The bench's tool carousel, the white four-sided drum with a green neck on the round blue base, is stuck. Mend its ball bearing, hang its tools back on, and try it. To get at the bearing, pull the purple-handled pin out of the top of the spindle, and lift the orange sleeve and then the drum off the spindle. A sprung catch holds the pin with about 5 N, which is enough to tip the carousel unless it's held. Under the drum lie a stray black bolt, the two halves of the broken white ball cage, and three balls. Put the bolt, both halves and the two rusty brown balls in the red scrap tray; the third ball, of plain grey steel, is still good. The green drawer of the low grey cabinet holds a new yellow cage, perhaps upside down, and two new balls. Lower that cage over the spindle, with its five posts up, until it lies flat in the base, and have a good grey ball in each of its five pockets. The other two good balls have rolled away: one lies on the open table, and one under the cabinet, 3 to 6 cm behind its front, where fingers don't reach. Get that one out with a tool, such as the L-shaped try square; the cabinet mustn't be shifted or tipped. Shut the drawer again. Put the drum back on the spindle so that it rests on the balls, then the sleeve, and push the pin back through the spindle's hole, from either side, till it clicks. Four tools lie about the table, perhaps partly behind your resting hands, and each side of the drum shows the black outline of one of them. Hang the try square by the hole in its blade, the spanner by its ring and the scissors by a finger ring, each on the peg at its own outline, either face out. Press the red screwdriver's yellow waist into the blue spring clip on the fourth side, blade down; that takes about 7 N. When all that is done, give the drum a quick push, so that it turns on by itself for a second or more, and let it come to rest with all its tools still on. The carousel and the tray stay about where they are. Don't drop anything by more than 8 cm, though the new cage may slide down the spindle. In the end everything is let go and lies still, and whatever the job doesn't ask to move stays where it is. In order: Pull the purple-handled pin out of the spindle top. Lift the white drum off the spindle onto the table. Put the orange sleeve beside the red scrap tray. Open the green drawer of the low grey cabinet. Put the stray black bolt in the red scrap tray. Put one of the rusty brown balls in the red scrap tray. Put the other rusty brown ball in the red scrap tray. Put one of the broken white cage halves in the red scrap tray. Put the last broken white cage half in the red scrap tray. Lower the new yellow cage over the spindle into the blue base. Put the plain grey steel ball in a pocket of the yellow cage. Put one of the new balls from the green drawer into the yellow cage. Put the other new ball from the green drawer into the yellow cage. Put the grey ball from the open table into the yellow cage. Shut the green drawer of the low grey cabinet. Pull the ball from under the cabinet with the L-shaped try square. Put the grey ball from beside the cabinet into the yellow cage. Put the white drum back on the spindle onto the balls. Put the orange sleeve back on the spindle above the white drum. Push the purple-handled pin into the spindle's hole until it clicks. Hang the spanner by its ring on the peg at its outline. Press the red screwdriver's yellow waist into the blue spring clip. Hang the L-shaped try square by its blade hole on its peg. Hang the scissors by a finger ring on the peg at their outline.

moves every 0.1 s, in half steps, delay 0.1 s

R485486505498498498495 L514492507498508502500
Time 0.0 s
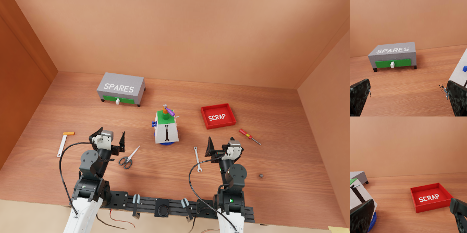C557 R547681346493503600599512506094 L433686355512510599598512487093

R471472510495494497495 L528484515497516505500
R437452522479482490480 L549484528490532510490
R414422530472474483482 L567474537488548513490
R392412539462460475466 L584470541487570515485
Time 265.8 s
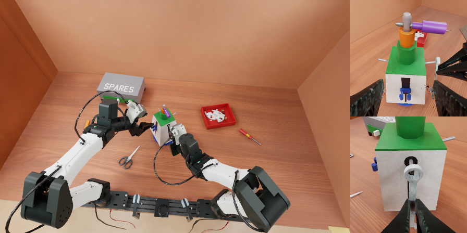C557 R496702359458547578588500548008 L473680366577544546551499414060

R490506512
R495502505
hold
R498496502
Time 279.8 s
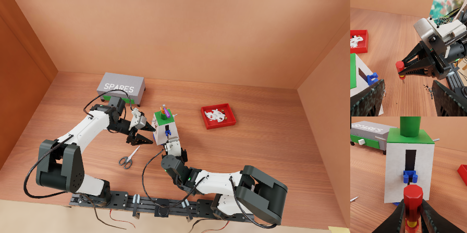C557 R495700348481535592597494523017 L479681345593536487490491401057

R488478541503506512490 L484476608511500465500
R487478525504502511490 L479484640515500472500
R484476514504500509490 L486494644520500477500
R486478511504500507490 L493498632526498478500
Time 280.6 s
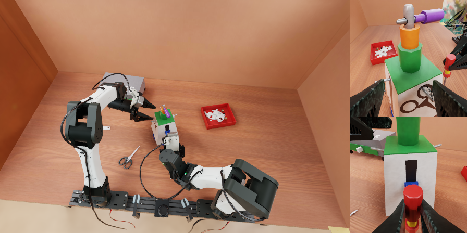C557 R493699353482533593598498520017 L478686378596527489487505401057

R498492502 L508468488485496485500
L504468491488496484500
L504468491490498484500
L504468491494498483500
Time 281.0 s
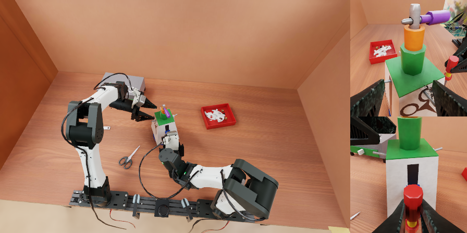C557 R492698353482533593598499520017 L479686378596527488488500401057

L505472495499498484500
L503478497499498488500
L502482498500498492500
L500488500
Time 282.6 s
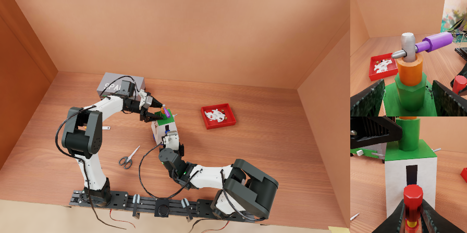C557 R492698354483532593598499519017 L489682375598517488488504401057

L502510502489496506500
L501508504495496507500
L501508504497496507500
L501508504499498506500
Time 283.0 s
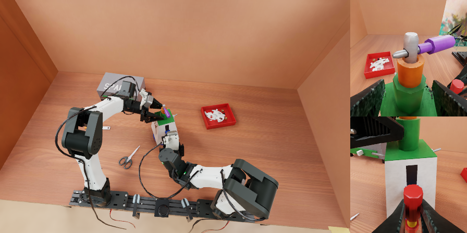C557 R492698354483532593598499519017 L489683375598517488488499401057

L502508502
L503506503
L501502504
hold
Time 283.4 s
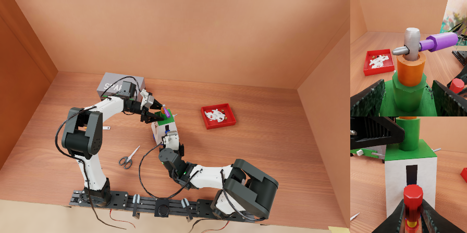C557 R492698354483532593598499519018 L490684375597520489489497401057

hold
hold
hold
hold
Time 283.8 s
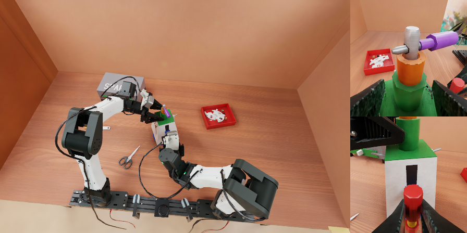C557 R492698354483532593598499519018 L490684375597520489489498401057

L501498504
hold
hold
L500502502500500500465
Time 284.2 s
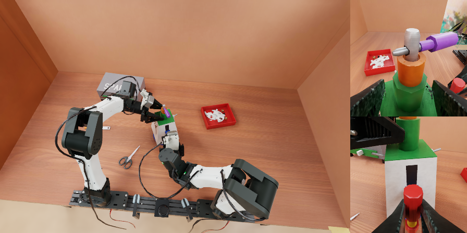C557 R492698354483532593598499519018 L490683375597520489489499401057

L500502502500500500465
L500502500498500500484
L498502502498498500487
L498502502498498500487
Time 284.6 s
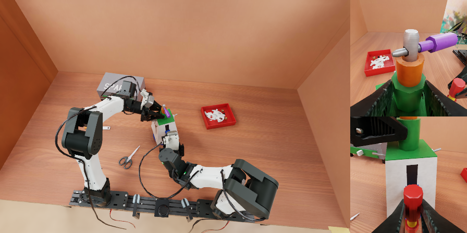C557 R492698354483532593598499519018 L490683375597520489489499401036

L500502500498500500487
L500506500
L500508500
L500508500
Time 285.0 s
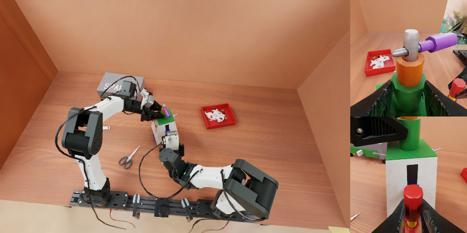C557 R492698354483532593598499519018 L490683375597520489489499401036

L500508500
L500508500
L500508500
L500508500
L500508500
L500508500
L500508500
L500508500
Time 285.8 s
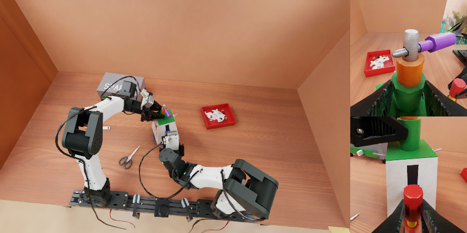C557 R492698354483532593598499519018 L490683375597519489489499401036

L500508500
L500508500
R511506502498490500490 L498508500
R523512503496480499490 L500508500
R517520511493474497490 L500506500
R501536512490470490490 L500506500
R483532514492474491490 L500508500
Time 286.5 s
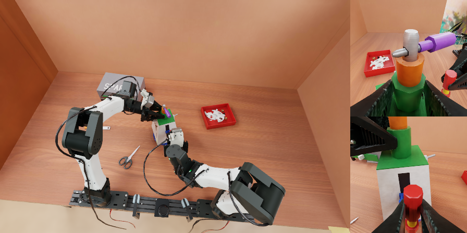C557 R496696357478531592597503522017 L490683375597519489488499401036

R477524515494480493490 L500506500
R480518510496486493490 L500506500
R485508507499490494490 L498508500
R490506502499494496490 L498506500
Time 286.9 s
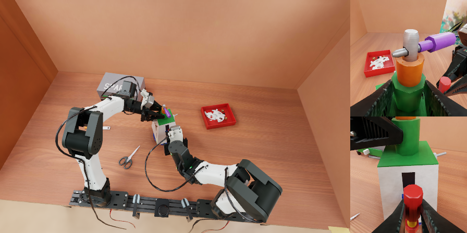C557 R494698359471534589595503530018 L490683375597519488488500401036

R494510501499496496490 L500506500
R495510503 L500506500
R495510503 L500506500
R496508501 L500506500
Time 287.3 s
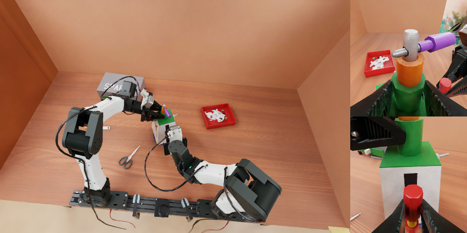C557 R493698359471535589595502531018 L490683375597519488488500401036

L500506500
L498506500
L498506500
L500506500
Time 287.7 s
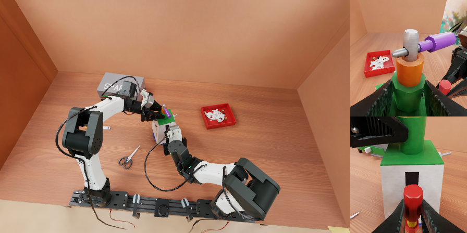C557 R493699359470535589595501531018 L490683375597519488488500401036

L500506500
L500506500
R498502509 L500506500
R496502517 L500506500
R492504522 L500506500
R490506522 L498506500
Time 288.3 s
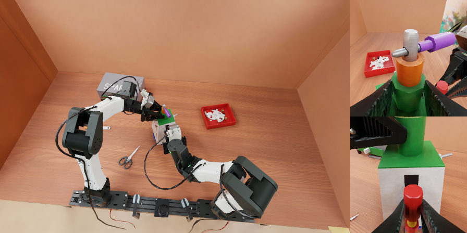C557 R492699361471535589595501531018 L490683375598519488488500401036

R490506522 L498506500
R491508526 L500506500
R490508522 L500506500
R490508522498500500490 L500506500
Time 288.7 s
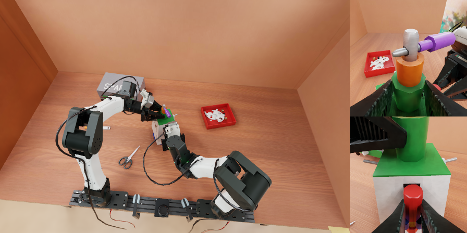C557 R491699365471534589595501531017 L490683375598519488488500401036

R492508520 L500506500
R493508514 L501506496
R498506500 L504506491
R502504491 L504506491
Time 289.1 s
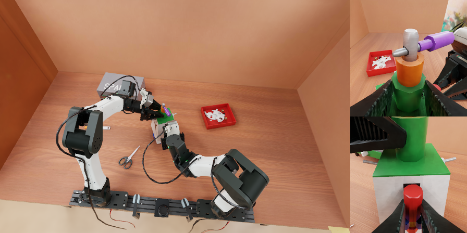C557 R491699366471534590595501530018 L489683377598519490489500401036

R502504491 L502506491
R502504491 L504506491
R502504491 L504506491
R502504491 L502506491
R501504494 L502506491
R501504494 L503506493
R501504494 L501506494
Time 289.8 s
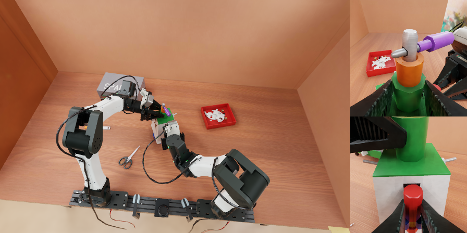C557 R491699366471534589595501530018 L489683377598519489489500401036

R501504496 L501506494
R503504495 L501506494
R503504495 L501506494
R503504495498500500519 L501506494498500502525
R503504497498500500519 L501506494498500502525
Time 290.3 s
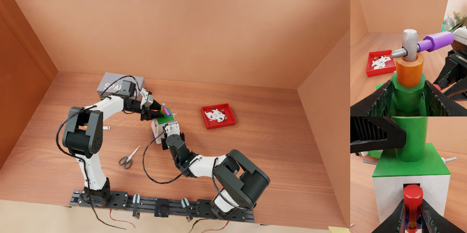C557 R491700366471535589595501530020 L489684376598519489489499401040

R503504497500500500513 L501502494500500500515
R503504497 L499490496
R504504499 L500486498
L500484498
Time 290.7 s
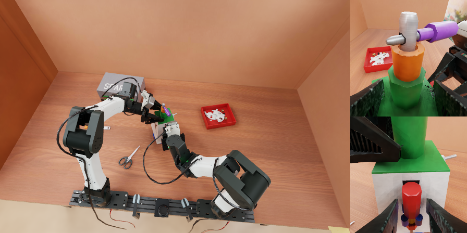C557 R491700365471535589595501531035 L490686376597521489490498401060

R506496489 L483476508505500493500
R509496476 L467468517507500492500
R513492465 L447466521509500492500
R514492458 L432468535521500492500
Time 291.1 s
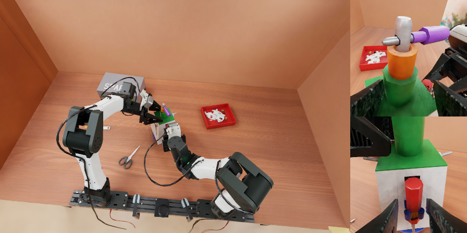C557 R492700363470535589595502532035 L487685374597521487489489401060

R512496452 L408476538540494504500
R508498451 L390480540561488516500
R463510461500506500500 L364512533558478543500
R424520471502508502500 L347540520545472568500
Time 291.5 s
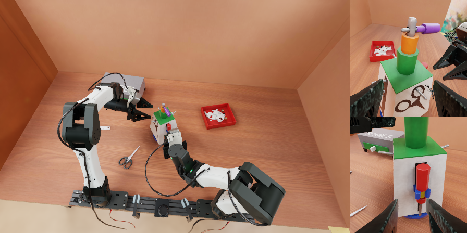C557 R491699354467535588594502534035 L472683378596526494496493400060

R417530487484524501490 L345554511533470587495
R431522502469544507490 L347564510519468600495
R443510522468572511478 L345560521513470608500
R444508532475590516482 L338552528510470612500
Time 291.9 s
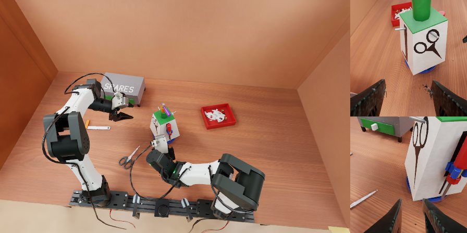C557 R480708349479552583596496527021 L449690381578561516508515402055

R444510547501596516484 L334564527498480615500
R445512557530592516493 L331572524490488615500
R454508555544570515500 L321578522481494614500
R464504551550548514500 L313588515471498615500
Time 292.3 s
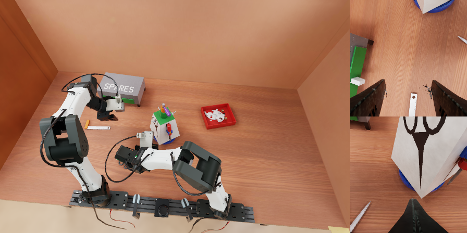C557 R472714354519559579598488485000 L427701383534592519507518402055

R479488535541526512500 L326590510470504600500
R487482523528514506500 L342584507471508586500
R492482512518506500500 L389570507480508561500
R490488510514504499500 L425558504488504541500
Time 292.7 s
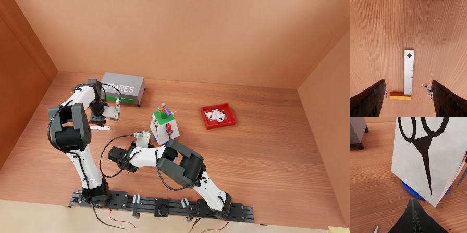C557 R470715358528548583595498469000 L406719383490599502499502400055

R493494508509502496500 L453530502495502526500
R493496506509502496500 L470516492495500515500
R495498503505500495500 L478508494496500509500
R496498501 L481506498497500507500
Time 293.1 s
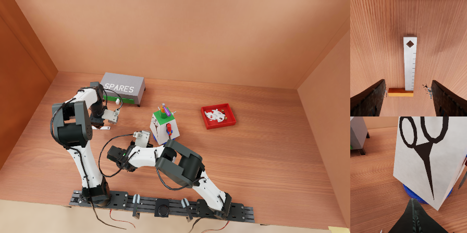C557 R469714359529545584595499468000 L401724384480598500498500400055

L483506497497500507500
L483506497497500507500
L485506497
L489506498
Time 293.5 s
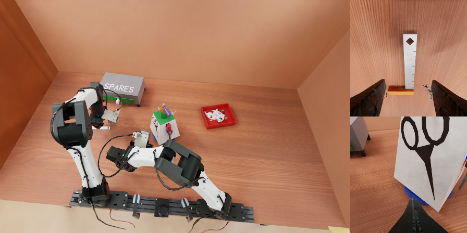C557 R469713359530543585595499468000 L399724384477597500497499400055

L494502499
hold
hold
hold
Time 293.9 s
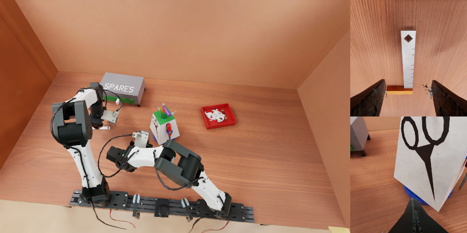C557 R469714359530543585595498468000 L399724384476597499497498400055

L497516503
L493534504500496500500
L493548497
L496550493
L501538494
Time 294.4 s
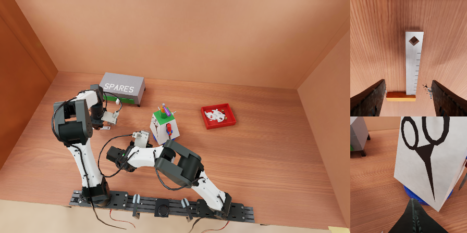C557 R469714359530543585595498468000 L397730385476597500498499400055

L501528496
L501514496
L501508496
L502502498
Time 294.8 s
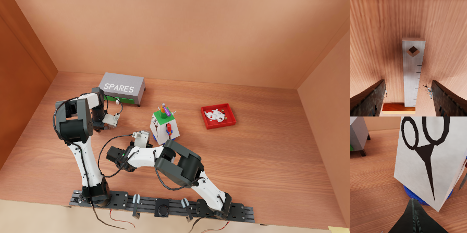C557 R469714359530543585595498468000 L397734384476597499498499400055

hold
L502502498
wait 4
R516498501502498500500 L502502498500498498460
R531498502503494497500 L502502498500498498460
R543498501505492495500 L502500498500500498476
